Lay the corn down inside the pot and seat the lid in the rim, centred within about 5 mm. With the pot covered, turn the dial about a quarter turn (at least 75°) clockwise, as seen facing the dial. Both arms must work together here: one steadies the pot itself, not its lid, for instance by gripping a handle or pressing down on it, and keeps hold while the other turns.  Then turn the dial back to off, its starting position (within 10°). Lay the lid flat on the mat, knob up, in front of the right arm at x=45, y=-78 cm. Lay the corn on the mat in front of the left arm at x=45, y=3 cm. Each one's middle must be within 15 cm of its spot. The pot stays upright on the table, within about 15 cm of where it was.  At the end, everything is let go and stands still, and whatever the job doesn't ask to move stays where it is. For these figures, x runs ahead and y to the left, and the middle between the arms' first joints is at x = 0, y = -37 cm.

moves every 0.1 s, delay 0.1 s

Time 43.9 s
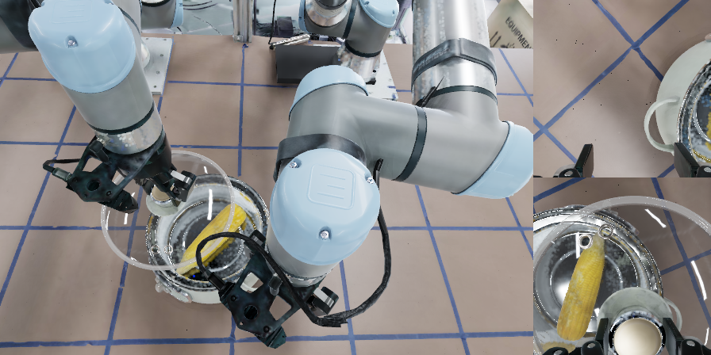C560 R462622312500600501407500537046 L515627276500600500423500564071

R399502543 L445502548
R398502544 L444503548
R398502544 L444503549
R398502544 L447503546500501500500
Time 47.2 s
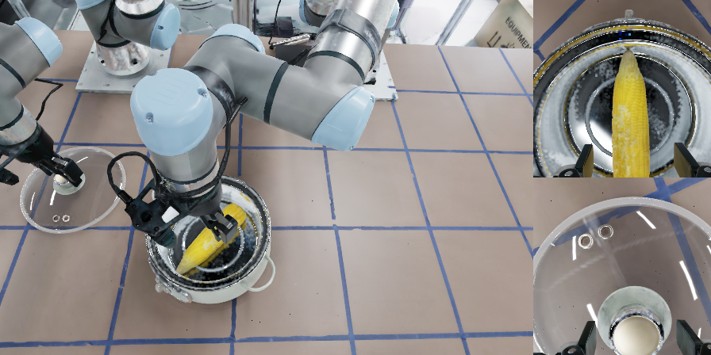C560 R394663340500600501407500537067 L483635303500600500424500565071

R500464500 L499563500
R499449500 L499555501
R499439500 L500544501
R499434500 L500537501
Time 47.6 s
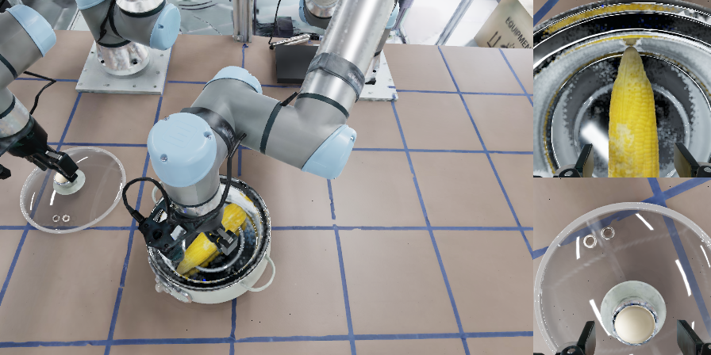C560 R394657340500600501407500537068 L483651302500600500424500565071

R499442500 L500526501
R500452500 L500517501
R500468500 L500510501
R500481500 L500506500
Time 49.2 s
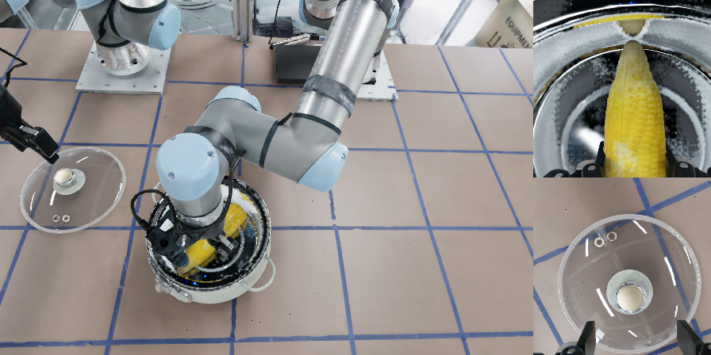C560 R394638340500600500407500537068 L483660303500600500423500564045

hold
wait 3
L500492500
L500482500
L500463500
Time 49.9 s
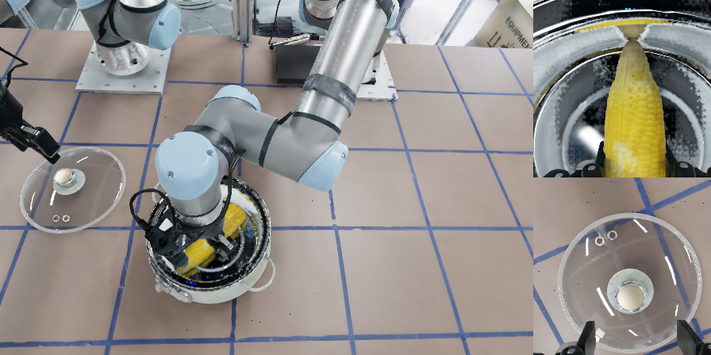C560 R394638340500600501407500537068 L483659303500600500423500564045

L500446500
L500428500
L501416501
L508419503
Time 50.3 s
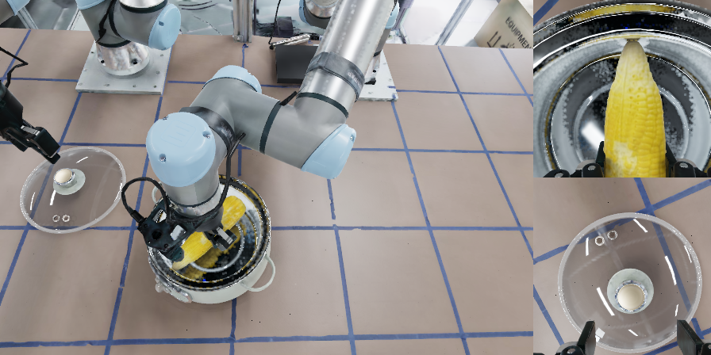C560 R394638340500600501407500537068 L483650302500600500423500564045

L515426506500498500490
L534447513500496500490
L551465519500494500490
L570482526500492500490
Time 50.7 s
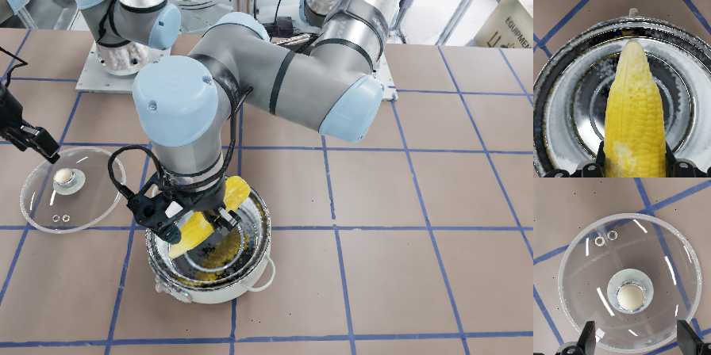C560 R394638340500600501407500537068 L486630304500600500423500563045

L584495532500490500490
L594501536500489500490
L599505538500488500490
L602507540501488500490
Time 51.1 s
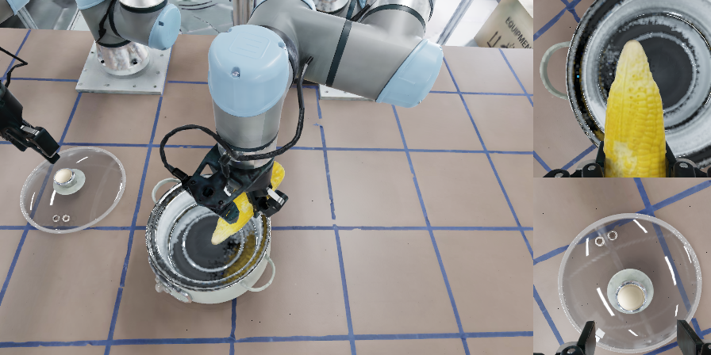C560 R394638340500600501407500537068 L505627310500600499418500557045

L603508540501488500490
L603508540501488500490
L603508540500488500490
L603511540500488500490
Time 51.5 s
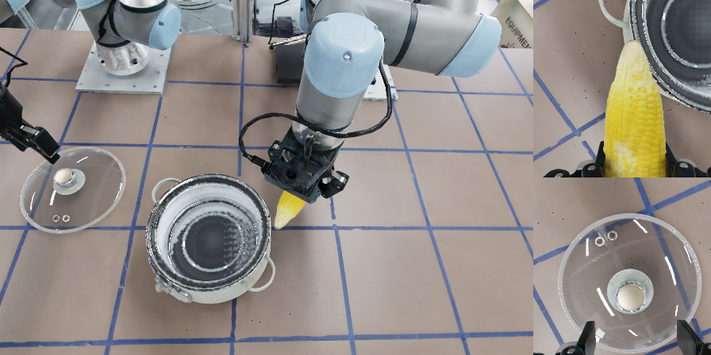C560 R394638340500600501407500537068 L529628319500600500413500549045

L603513541500489500490
L601521540500489500490
L600527540500490500490
L595539538501492500490
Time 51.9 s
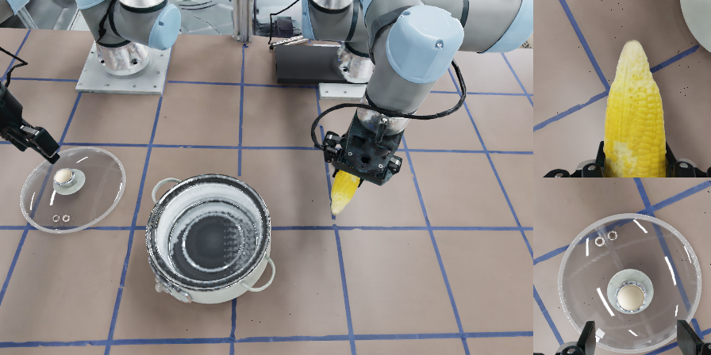C560 R394638340500600501407500537068 L554631328500600499408500540045

L591548536501493500490
L584561534501495500490
L578570531500497500490
L568573528
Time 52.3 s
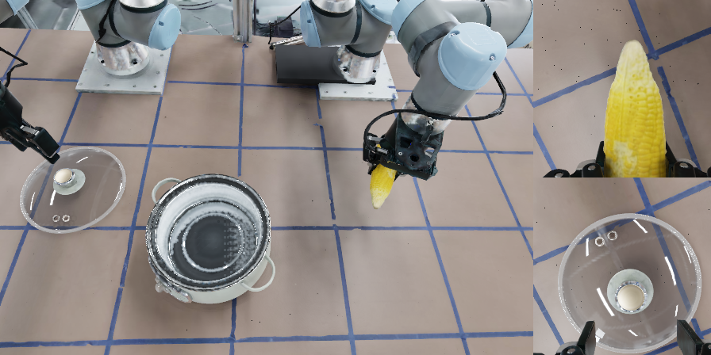C560 R394638340500600501407500537068 L576641336500600500406501534045

L560573525
L546564521
L535555516
L523546512
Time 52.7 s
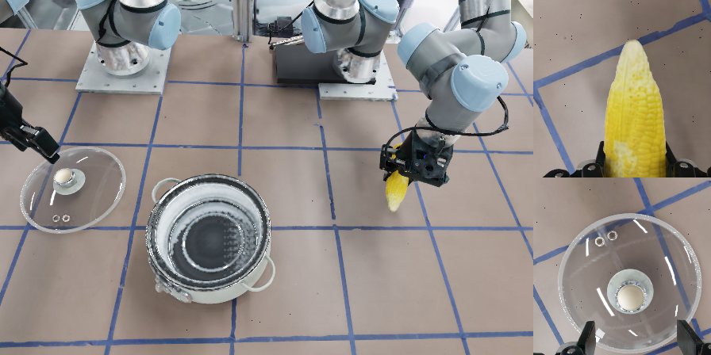C560 R394638340500600501407500537068 L591657342501600499406501533045

L515539508
L509534506
L505530504
L503522503
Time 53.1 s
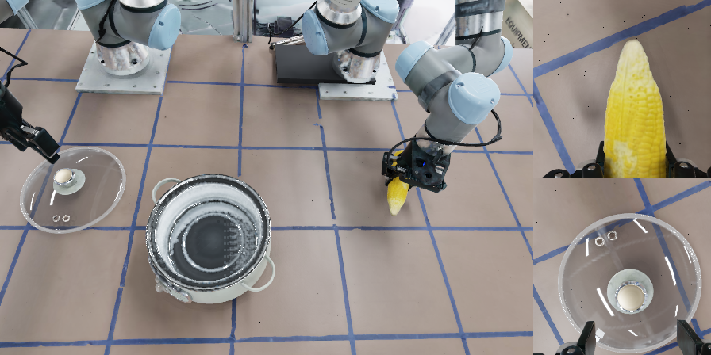C560 R394638340500600501407500537068 L596667344501600499406501533045

L501515503
L500509502
L500506502
L500504502
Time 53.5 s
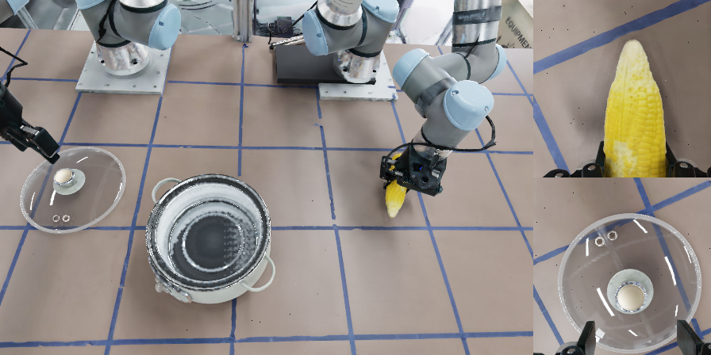C560 R394638340500600501407500537068 L597671344501600499406501533045

L500503502
L500503502
L500502502
hold
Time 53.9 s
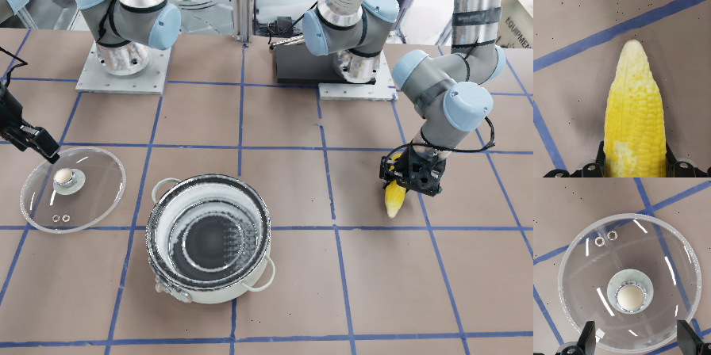C560 R394638340500600501407500537068 L597671344500600499406501533045

hold
hold
L500499499500500500529
L500499499500500500529
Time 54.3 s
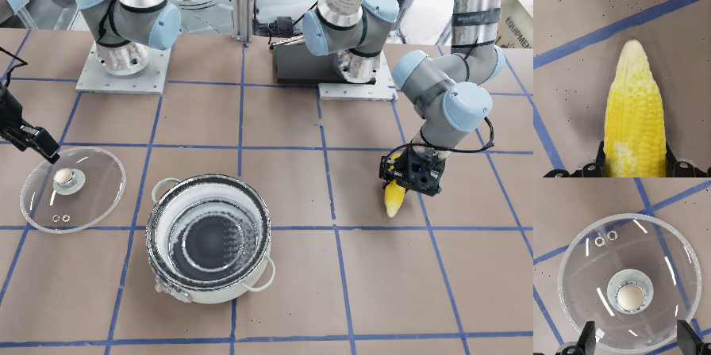C560 R394638340500600501407500537068 L597672345500600500406500533045

L500499499500500500529
L500499499500500500529
L500490499500500500523
L500481499500500500508
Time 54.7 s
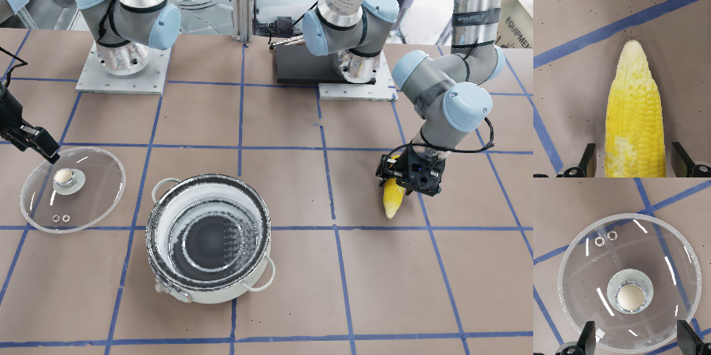C560 R394638340500600501407500537068 L597672345500600500406500533066

L500463499
L500448499
L500438500
L500433500
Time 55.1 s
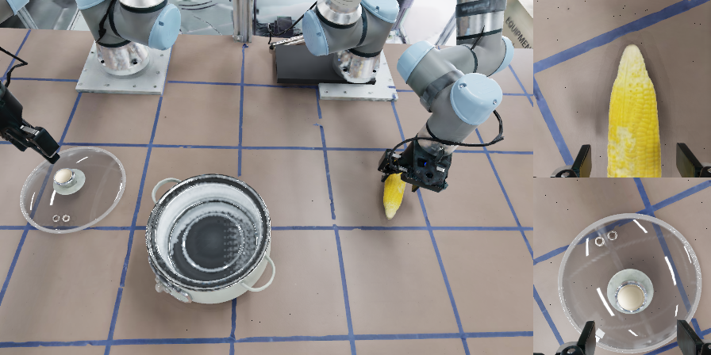C560 R394638340500600501407500537068 L597665345500600500406500533074

L499442500
L499452500
L499467500
L500480500
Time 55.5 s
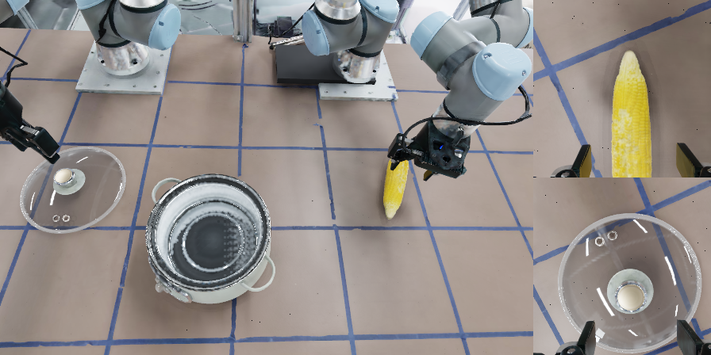C560 R394638340500600501407500537068 L597651344500600500406500533074

L500489500
L500494500
L500497500
hold
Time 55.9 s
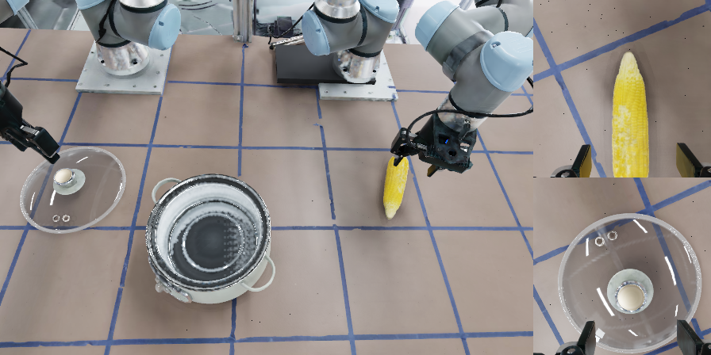C560 R394638340500600501407500537068 L596647345500600500406500533074

hold
hold
hold
hold
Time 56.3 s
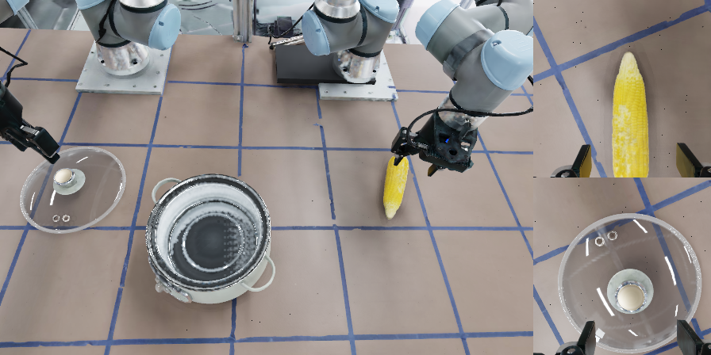C560 R394638340500600501407500537068 L596647345500600500406500533074

hold
hold
hold
hold
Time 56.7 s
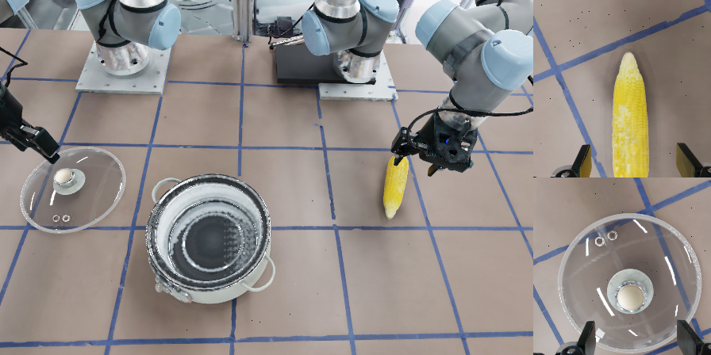C560 R394638340500600501407500537068 L596646345500600500406500533074

hold
hold
hold
hold
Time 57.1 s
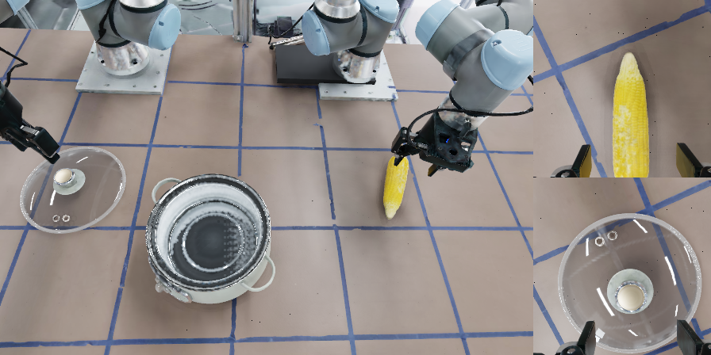C560 R394638340500600501407500537068 L597646344500600500406500533074

hold
hold
hold
hold
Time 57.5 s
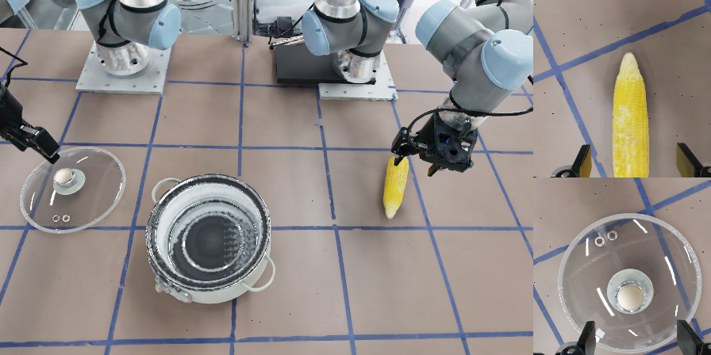C560 R394638340500600501407500537068 L597646344500600500406500533074

done
